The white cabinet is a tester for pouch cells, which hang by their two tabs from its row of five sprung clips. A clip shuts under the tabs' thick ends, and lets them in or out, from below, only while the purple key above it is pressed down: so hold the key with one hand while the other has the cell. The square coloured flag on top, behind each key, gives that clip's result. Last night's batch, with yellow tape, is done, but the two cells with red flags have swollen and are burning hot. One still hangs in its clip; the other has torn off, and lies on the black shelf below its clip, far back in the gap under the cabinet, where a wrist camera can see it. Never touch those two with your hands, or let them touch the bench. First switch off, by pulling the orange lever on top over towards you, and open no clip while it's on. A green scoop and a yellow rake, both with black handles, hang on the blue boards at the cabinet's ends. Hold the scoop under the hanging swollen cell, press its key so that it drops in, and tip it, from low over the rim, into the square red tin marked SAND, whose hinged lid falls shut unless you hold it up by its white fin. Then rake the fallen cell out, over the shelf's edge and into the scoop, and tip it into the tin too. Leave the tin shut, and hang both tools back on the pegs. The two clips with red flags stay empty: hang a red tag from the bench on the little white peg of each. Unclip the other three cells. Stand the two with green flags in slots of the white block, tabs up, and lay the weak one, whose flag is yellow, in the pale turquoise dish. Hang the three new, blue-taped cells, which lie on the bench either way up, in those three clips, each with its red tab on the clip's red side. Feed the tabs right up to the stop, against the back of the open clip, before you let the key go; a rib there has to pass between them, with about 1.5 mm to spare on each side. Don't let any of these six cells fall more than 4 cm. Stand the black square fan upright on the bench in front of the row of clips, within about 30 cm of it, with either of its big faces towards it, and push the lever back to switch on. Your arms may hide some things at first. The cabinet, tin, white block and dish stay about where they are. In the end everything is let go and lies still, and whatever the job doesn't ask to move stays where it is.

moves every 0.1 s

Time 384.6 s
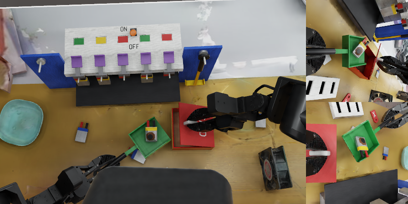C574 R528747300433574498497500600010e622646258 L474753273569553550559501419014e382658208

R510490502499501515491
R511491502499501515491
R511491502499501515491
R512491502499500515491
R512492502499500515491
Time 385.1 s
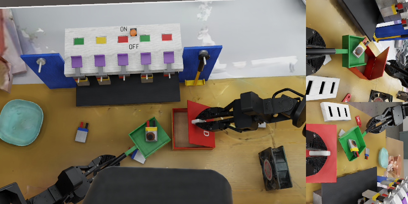C574 R533743300416553497497500600010e622649254 L474753273569553550559501419014e382658208

R508495502500501511491
R505498502500501506491
R503497502500500505491
R503497502500500505491
R503497502500501505491
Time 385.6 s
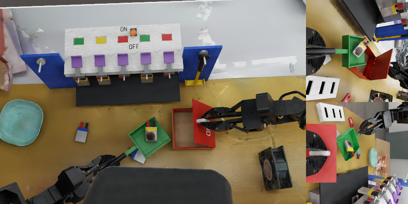C574 R536741300410543497497500600010e620654253 L474753273569553550559501419014e382658208

R503497502500501505491
R503497502500500504491
R502498501
hold
hold
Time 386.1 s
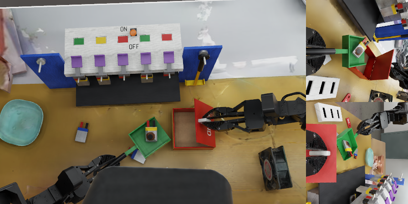C574 R537741300408540497497500600010e619656253 L474753273569553550559501419014e382658208

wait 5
L506499501
L511498501499500501490
L515497501499500502490
L516496502
L516496501499500501490
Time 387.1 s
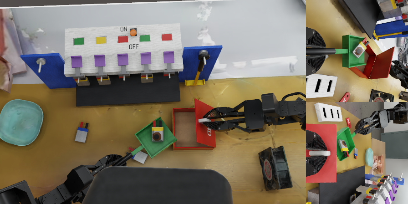C574 R537741300408540498497500600010e619656253 L479753273567556549559501419014e383660208

L516496501498500501490
L516496502498500501490
L516496502499500501490
L515496502499500502490
L515496501
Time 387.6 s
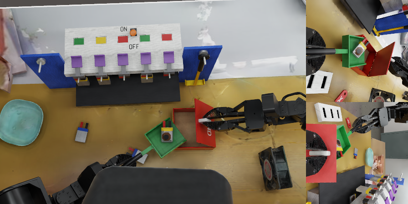C574 R537741300408540498497500600010e619656253 L487752273565559547559500419014e386663209

L516495502499500501490
L516497501
L516496502499500501490
L515496501499500502490
L514494502498500503490
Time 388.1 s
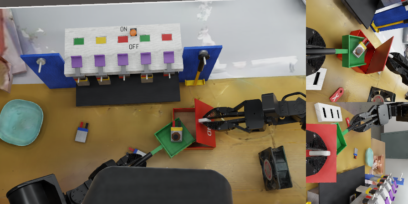C574 R537741300408540498497500600010e619656253 L493751273563563546559501419014e389667209

L514492502496500504490
L512489504495500506490
L511486506494500508490
L510484507494500508490
L511483508495500508490
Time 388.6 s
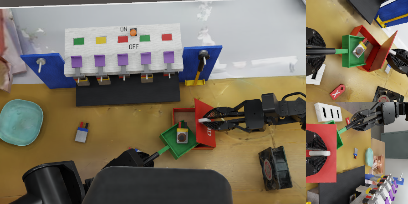C574 R537741300408540498497500600010e619656253 L498748273553576538559500419014e396675214

L511486508495500508490
L512486509494500508490
L511487510494500509490
L510486511494500508490
L510486510494500508490
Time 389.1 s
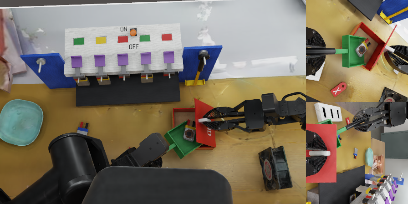C574 R537741300408540498497500600010e619656253 L504742275540587528558499418014e415688223

L508488510494499508490
L505489513494500510490e518496564
L506487513493500511490e521493565
L503490511495500509490e516493547
L500495509497500506490e509495527
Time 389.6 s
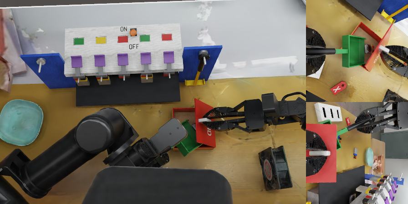C574 R537741300408540498497500600010e619656253 L507738278529593521559500419014e424688242

L499500505
hold
hold
hold
L496498497
L492494494
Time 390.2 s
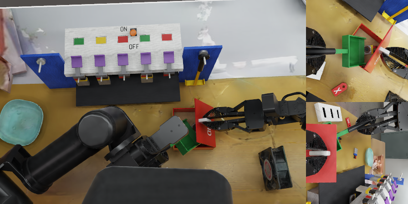C574 R537741300408540498497500600010e619656253 L506737278528594520559500419014e423687244

L491492493501500499490e478489505
L492491493e474487506
L491490495503501498490
L492490494504501496490
L492490494504500494490e472489488
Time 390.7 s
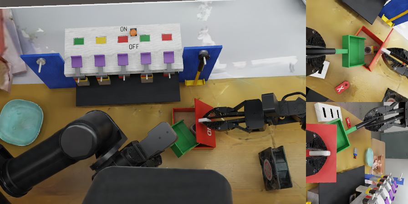C574 R537741300408540498497500600010e619656253 L502733275532592523559500419014e413683243

L492490493504500494490e468484491
L491489494505501495490
L493489493505501495490
L496493495503500497490
L498497497e492494500
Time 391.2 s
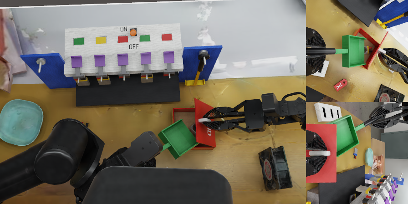C574 R537741300408540498497500600010e619656253 L498729273539587529559500419014e402678238

Le495495504
hold
hold
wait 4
L496503500502500498490
L491506500503500495490
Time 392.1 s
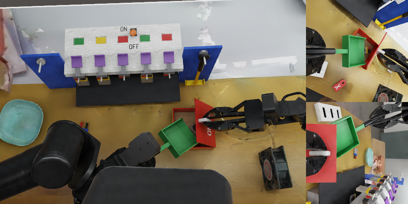C574 R537741300408540498497500600010e619656253 L498729273542586530558500419014e398675237

L486507498504500495490
L486507498504500496490
L488508495503500495490
L488508496504500495490
L487509495504500496490
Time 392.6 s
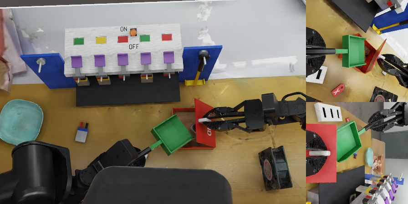C574 R537741300408540498497500600010e619656253 L492732274550578537559501419014e385663227

L487509495503500495490
L486510496503500495490
L485511497503500496490
L486511496503500496490
L485511497503500496490
